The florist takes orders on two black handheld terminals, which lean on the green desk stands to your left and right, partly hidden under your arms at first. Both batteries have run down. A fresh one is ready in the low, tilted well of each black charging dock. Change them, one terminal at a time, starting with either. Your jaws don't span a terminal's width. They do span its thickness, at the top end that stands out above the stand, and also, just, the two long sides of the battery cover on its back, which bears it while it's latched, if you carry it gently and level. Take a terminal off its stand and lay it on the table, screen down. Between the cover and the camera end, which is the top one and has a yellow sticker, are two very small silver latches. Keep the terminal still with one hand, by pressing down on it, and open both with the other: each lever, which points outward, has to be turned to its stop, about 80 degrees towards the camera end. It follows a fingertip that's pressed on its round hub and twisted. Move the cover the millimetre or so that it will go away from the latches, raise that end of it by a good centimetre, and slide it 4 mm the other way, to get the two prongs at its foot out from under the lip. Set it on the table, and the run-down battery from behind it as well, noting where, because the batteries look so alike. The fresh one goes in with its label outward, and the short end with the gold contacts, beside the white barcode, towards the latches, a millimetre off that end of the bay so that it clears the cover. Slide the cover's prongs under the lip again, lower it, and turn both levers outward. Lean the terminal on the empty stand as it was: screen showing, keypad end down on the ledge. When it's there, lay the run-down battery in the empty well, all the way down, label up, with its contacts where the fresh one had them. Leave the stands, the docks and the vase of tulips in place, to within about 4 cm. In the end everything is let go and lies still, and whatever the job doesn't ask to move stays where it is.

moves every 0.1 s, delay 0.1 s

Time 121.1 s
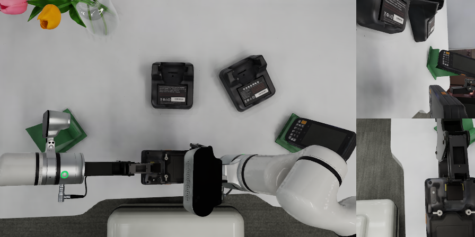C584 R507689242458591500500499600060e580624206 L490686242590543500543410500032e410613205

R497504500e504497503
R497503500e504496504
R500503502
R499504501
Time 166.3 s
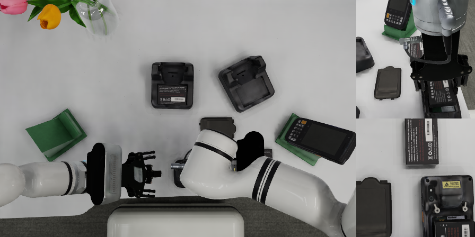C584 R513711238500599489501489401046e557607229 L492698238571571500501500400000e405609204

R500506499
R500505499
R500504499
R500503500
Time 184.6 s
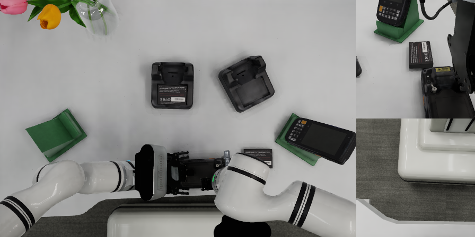C584 R525715233500600492400500499000e571616220 L510713238571570500501500400000e425621206

R497502496499530501500 L498502499
R497502496499523501500 L498502499
R498502496499512501500 L498502499
R498502496 L498502499
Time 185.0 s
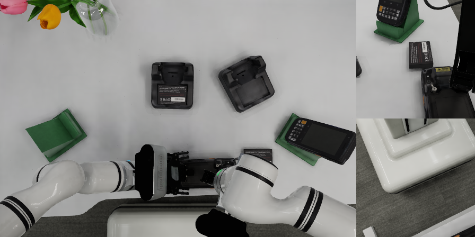C584 R524715233497600493408500538000e573619216 L510713238571570500501500400000e425621206

R498502496 L498502499
R498502496 L498502499
R498502496 L498502499
R498502496 L498502499
R498502496 L498502499
R498502496 L498502499
R498501496499506500500 L498502499
R498500497499511500500 L498502499
R498496497499505501500 L498502499
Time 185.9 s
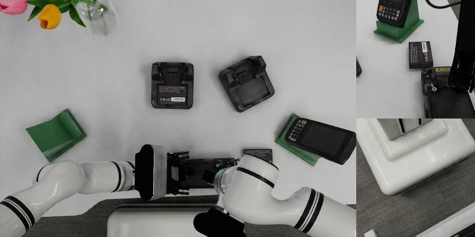C584 R524715233496600493412500547000e574619216 L510713238571570500501500400000e425621206

R498492498 L498502499
R500494503502480501500 L498502499
R502497507503460500500 L498502499
R502499509503457500500 L498502499
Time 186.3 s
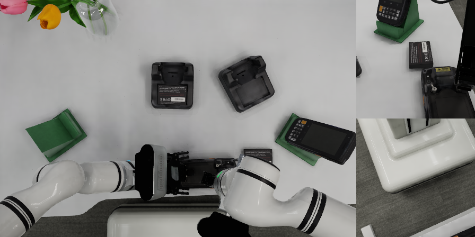C584 R524713232497600493403499526000e574618217 L510713238571570500501500400000e425621206

R501499511503458500500 L498502499
R501499510503456500500 L498502499
R501499510503454500500 L498502499
R502500510502453499500 L498502499
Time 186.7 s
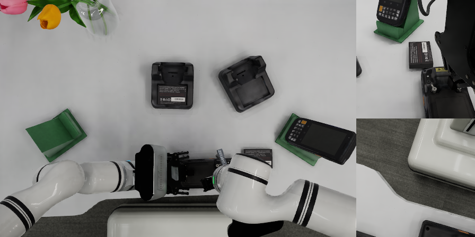C584 R525712236500600496409499458000e572613223 L510713238571570500501500400000e425621206

R501499510501453499500 L498502499
R500499510501453499500 L498502499
R501500510500454498500 L498502499
R501499510500454498500 L498502499
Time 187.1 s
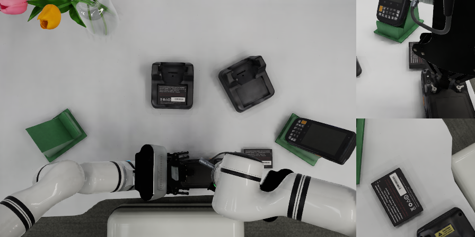C584 R526713239504600499461501408000e569608228 L510713238571570500501500400000e425621206

R500499510500453498500e493494505 L498502499
R501501508499462498500e494499502 L498502499
R500504505499471498500 L498502499
R498505501499485499500 L498502499
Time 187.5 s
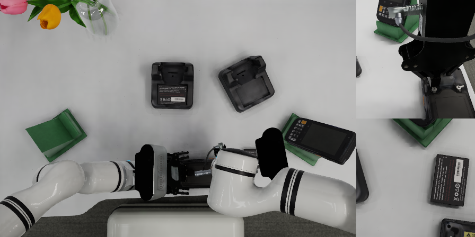C584 R527713243508600502524500403000e566605230 L510713238571570500501500400000e425621206

R497505500500497500500 L498502499
R498505499 L498502499
R498505498 L498502499
R498504498 L498502499
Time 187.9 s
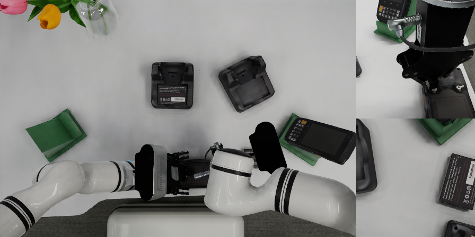C584 R527715244508600503532500405000e564606230 L510713238571570500501500400000e425621206

R498503498 L498502499
R498503498499492501500e502505496 L498502499
R498502499499483501500e503505497 L498502499
R498502499500474501500 L498502499
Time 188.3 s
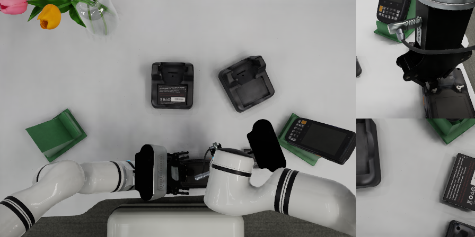C584 R527715244508600503541500409000e565606229 L510713238571570500501500400000e425621206

R497502500500466501500 L498502499
R497502499500464500500 L498502499
R497502499500464500500 L498502499
R497502499499465501500e508504496 L498502499
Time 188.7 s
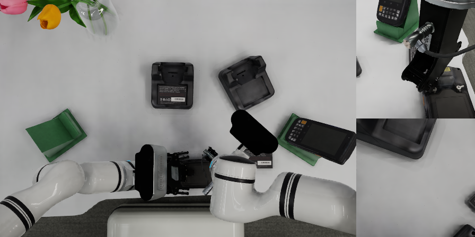C584 R526715245505600508580500441000e566605230 L510713238571570500501500400000e425621206

R498502498499467501500e510506494 L498502499
R499503497500467500500 L498502499
R499503498500465500500 L498502499
R499502497499464500500 L498502499
